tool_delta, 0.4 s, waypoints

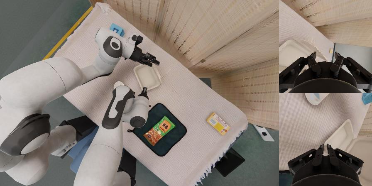R 29 828 56, 13 86 49, 21 -50 84, 13. L 80 688 206, 83 47 -29, 44 -88 -15, 70. Camera 877, -1 100 5, 100 1 0

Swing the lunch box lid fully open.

R496486493500504494487 L510503518508504497501
